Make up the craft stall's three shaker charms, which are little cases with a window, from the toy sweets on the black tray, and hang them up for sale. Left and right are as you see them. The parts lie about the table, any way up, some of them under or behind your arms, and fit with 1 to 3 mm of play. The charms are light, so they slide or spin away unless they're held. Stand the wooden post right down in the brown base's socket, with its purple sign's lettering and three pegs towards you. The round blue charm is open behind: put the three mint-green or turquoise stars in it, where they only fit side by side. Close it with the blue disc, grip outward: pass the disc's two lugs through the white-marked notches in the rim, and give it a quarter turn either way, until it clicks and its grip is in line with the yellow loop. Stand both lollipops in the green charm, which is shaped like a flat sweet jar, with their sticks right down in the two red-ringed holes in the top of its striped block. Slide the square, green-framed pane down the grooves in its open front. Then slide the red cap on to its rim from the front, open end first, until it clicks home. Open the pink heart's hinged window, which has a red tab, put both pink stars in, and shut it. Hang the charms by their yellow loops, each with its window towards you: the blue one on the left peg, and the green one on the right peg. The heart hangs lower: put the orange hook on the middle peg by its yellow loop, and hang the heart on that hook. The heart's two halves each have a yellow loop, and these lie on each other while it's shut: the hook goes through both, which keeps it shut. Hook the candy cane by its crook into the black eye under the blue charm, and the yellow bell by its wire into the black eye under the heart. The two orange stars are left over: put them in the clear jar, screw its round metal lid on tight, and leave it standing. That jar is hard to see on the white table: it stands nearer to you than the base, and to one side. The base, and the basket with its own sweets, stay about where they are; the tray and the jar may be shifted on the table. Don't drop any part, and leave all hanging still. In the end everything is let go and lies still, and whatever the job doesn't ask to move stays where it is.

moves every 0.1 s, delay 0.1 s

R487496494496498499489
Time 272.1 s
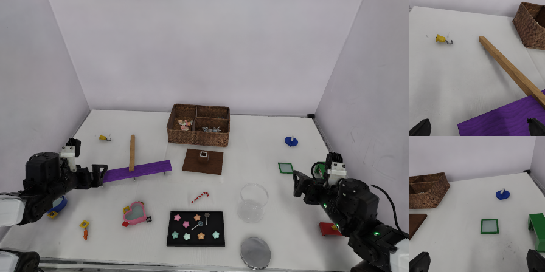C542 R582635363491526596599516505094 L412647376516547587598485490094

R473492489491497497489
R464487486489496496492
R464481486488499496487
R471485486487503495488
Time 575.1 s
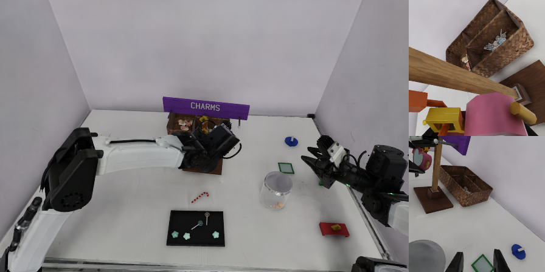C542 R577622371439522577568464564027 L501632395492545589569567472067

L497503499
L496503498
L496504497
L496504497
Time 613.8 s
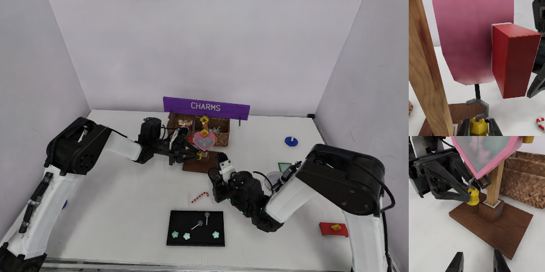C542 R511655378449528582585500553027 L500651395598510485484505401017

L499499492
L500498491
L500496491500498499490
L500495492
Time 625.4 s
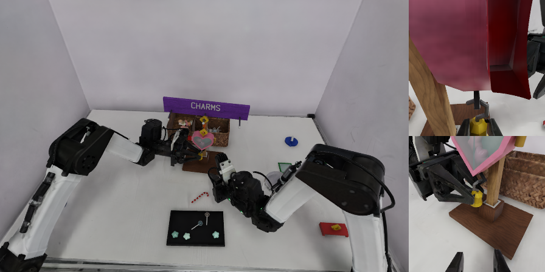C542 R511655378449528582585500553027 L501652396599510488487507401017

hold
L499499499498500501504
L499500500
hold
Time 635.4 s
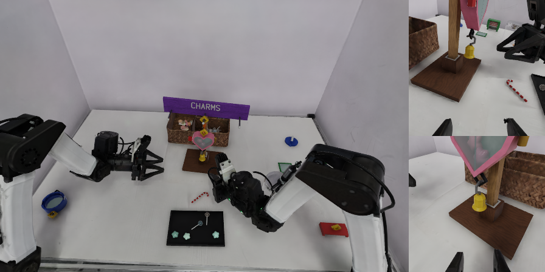C542 R511655378449528582585500553027 L467652384595524520524485404053

L457507497489473509510
L456511495487473509506
L455512493486473509510
L455512492486473509506
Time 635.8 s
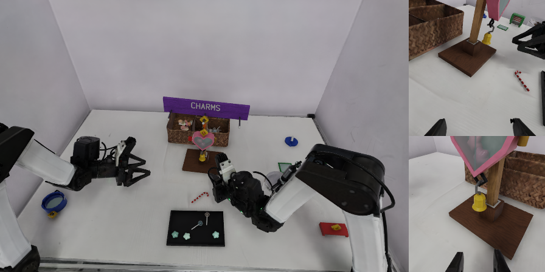C542 R511655378449528582585500553027 L452652379584535541549480415066

L454513491485473509509
L453514490485473509506
L452516489484472510510
L452517488483472510506
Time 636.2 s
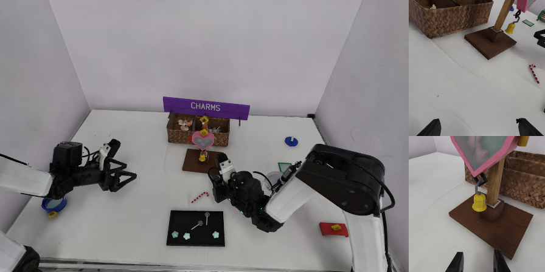C542 R511655378449528582585500553027 L439651374570546555569478431077

L452518486483472510507
L450519485482472509500
L449521483482472509500
L449521482481472509500
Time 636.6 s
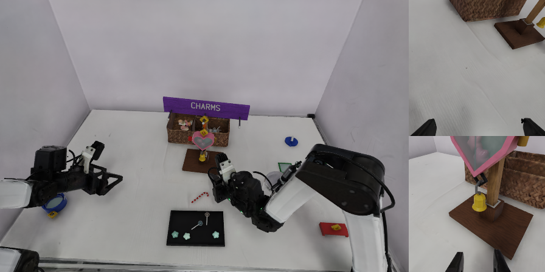C542 R511655378449528582585500553027 L426651370551556565585478452083

L450521480481473509500
L450521479481473509500
L449520478481473509500
L449519478481472509500
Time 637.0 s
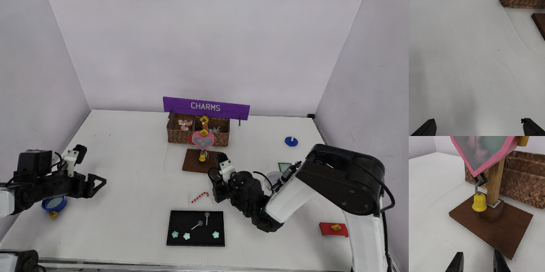C542 R511655378449528582585500553027 L412653364531567567595481476083

L449517478482472509500
L450513479483473509500
L452508482485474509500
L456503487488477509500
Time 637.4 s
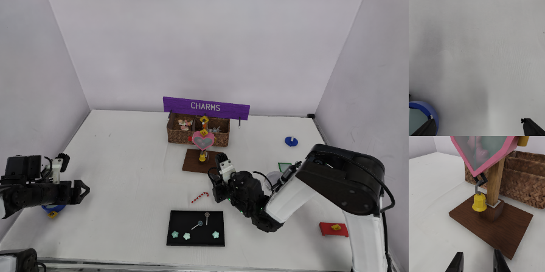C542 R511655378449528582585500553027 L399658356510579560599487502083

L462498492491480508500
L472495498494485506500
L476494500496487505500
L479493502497489505500
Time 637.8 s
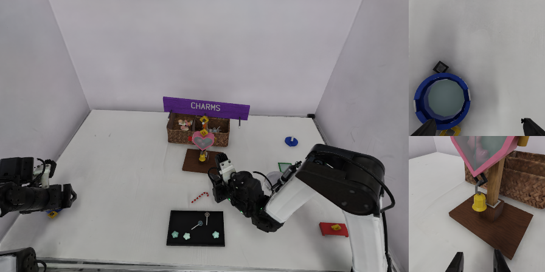C542 R511655378449528582585500553027 L392659352498584553599493516083

L478492503497489505500
L480492504498489505500
L481491505499490504500
L482493505498490504500
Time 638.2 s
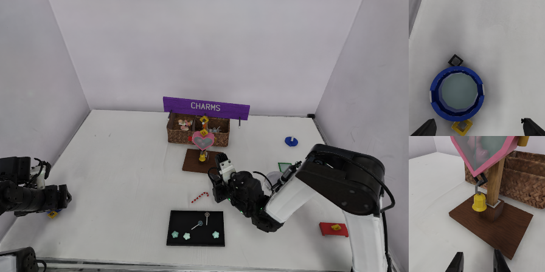C542 R511655378449528582585500553027 L388659350492586550597496522083

L481492505498491504500
L482492505499491504500
L485493506499492503500
L488494507499494503500
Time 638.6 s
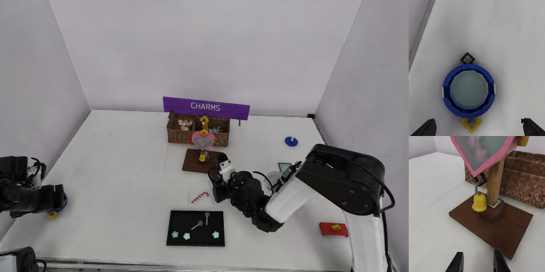C542 R511655378449528582585500553027 L385659349488587549596498527083

L490494508500495503500
L491493509500495502500
L491493509500495502500
L491493509500496502500
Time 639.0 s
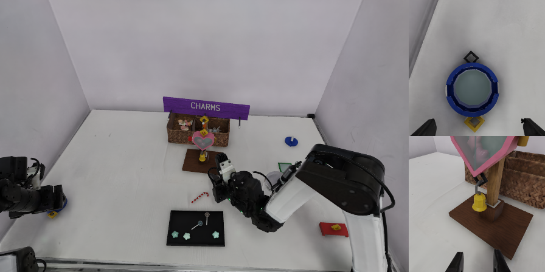C542 R511655378449528582585500553027 L385659349487587548596498528083

L492494508500496502500
L495496505501498502500
L497498503
L499499502
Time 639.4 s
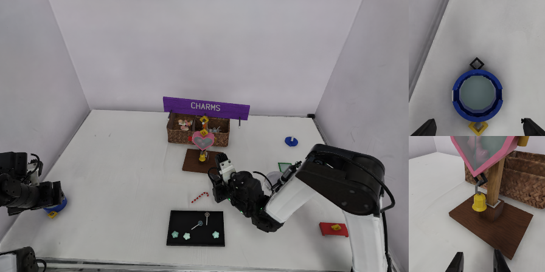C542 R511655378449528582585500553027 L383658350485587547595500531083

L500499502
L500499502
L500499502
hold
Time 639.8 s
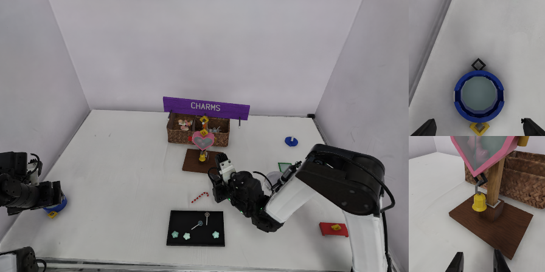C542 R511655378449528582585500553027 L383657351484587547595501531083

hold
hold
hold
hold
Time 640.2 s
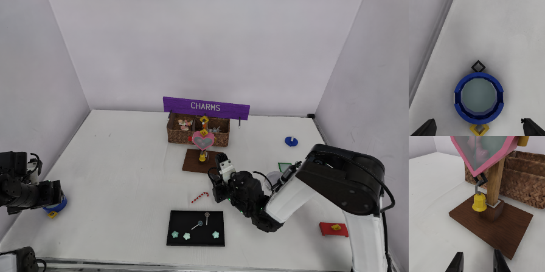C542 R511655378449528582585500553027 L382657351484586548595501531083

hold
L501510502499500499500
L500519505
L499523506499499499500
L498526504
L498524502
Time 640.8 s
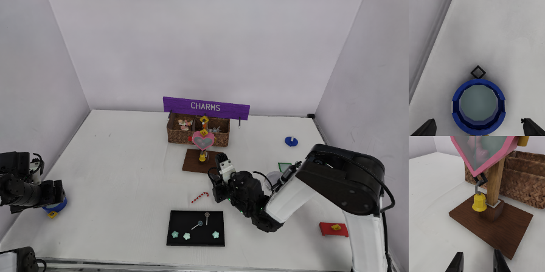C542 R511655378449528582585500553027 L382661353484586548595501531083

L498521503
L499521502
L500519501
L501518499
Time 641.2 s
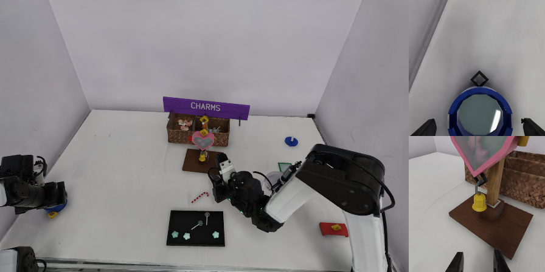C542 R511655378449528582585500553027 L381665356484586548595500532083

L501517498
L501517497
L501518497
L501517496
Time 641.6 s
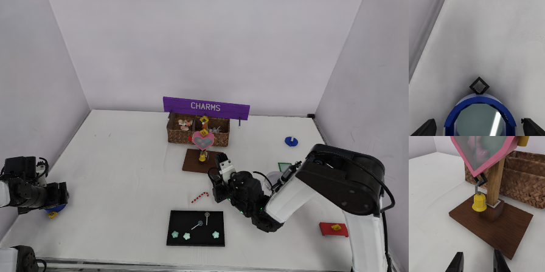C542 R511655378449528582585500553027 L380668357483586549595500532083

L502514494
L502511493
L502510492
L502510491497499499500
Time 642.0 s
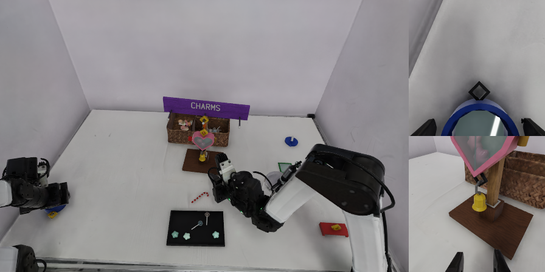C542 R511655378449528582585500553027 L380668358483585550595500532083

L503511490496499499500
L503510491496499499500
L502507494
L501503497
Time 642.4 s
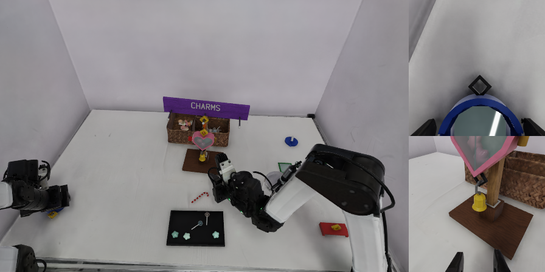C542 R511655378449528582585500553027 L381671356484586548595500532083

L500501498
hold
hold
L500501499500500500472
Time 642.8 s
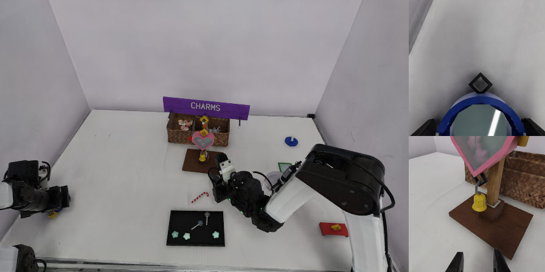C542 R511655378449528582585500553027 L381671356484587547595500532083

L500501499500500500472
L500500499500500500482
L500500499500500500488
L500500499500500500488
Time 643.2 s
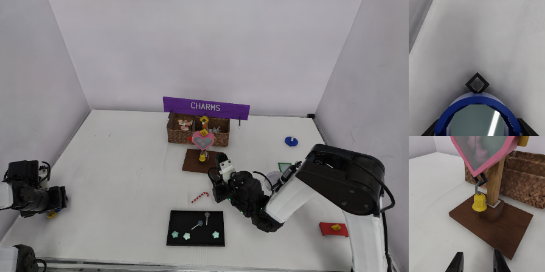C542 R511655378449528582585500553027 L381671356484587547595500533068

L500500499500500500488
L501490499
L501480499
L500470499
L499462503
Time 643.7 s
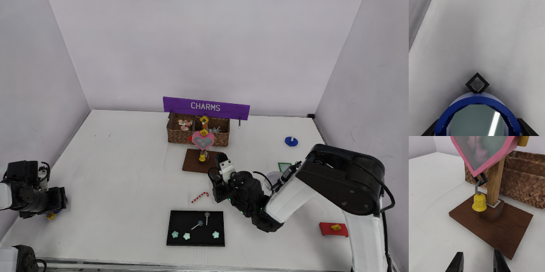C542 R511655378449528582585500553027 L381670353484588546595500533068

L497466508
L498476508
L499486506
L499489506
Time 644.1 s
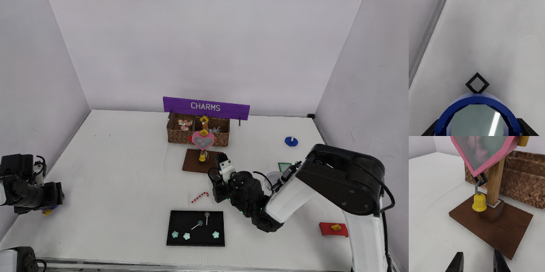C542 R511655378449528582585500553027 L381664353484588545595500533068

L498487509
L497486511504500501490
L497486511504500501490
L498489509503500501490
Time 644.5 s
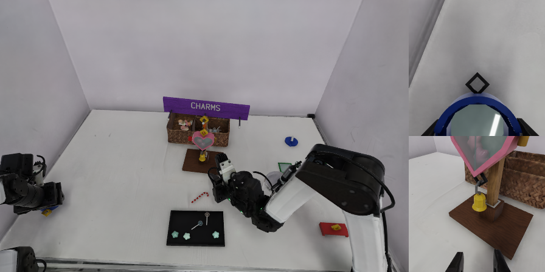C542 R511655378449528582585500553027 L381663354484587546595500533068

L499494505
hold
hold
hold
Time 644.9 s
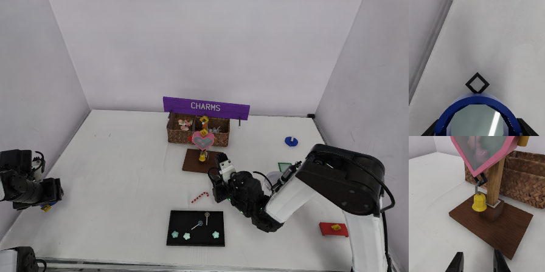C542 R511655378449528582585500553027 L381661356484587547595500533068

R509491495 L515500497500502500490
R518481490 L530500496500505500490
R526472485 L543501494499507499490
R519471488 L532505491498504499490
R518470488 L529510486496501499490
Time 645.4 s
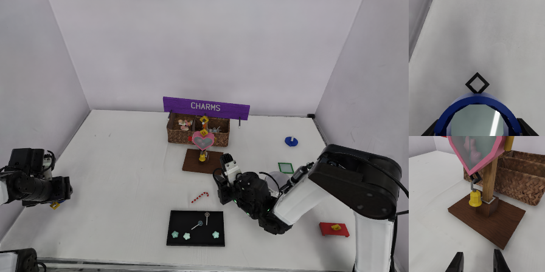C542 R516649374449527582585500553027 L392658357489585551597499523068

R522477487 L530512484495501500490
R529480482498500497500 L539512483496503500490
R532473482 L542512483496503500490
R532472483 L539512482496501500490
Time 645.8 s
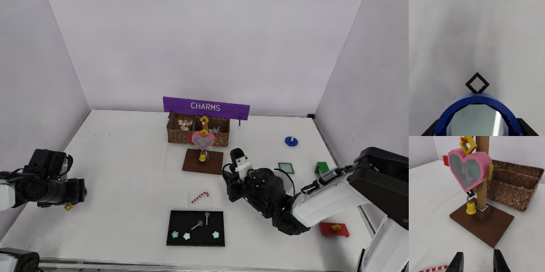C542 R522641371449525582585501553027 L403659356492586551598498518068

R532478483498500497500 L536512483496500501490
R534484484497499495500 L535511485496500502490
R535488484496499494500 L535509487496500502490
R536491484495499494500 L536505491498501502490
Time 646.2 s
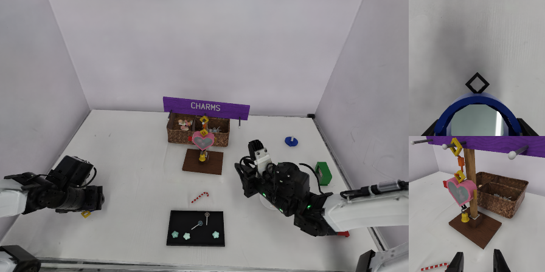C542 R532627366449521583585502552027 L419661351497588548600499509068

R538494485495499494500 L538502494500501501490
R539499487494498493500 L538502494500501502490
R539502488494498493500 L537503494500501502490
R540507492494497493500 L538502494500501502490
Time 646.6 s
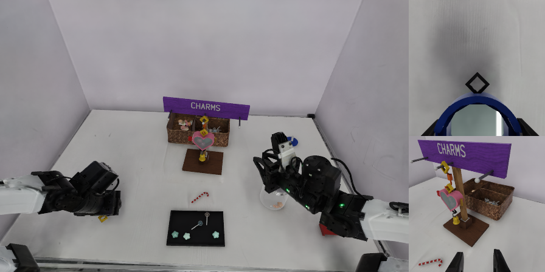C542 R545618364451520585587503550027 L433661349500588547600498503068

R539512494493496493500 L537503494501502503490
R539515496493495493500 L537503493501502503490
R536519499493494494500 L537504493501503503490
R533520501494493495500 L537504494501503503490
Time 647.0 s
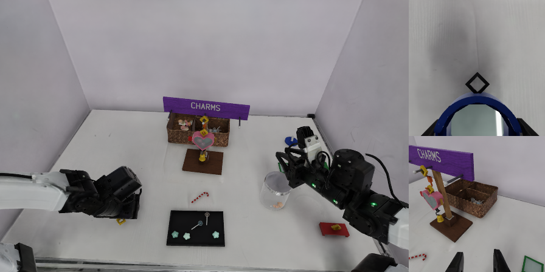C542 R560615366454522586588501547027 L448661347504588547600498497068

R531521503494492496500 L536504494501503503490
R529521505495491497500 L537504494501504504490
R527519506496491498500 L537504493501504504490
R525518507497490499500 L536504493501504504490
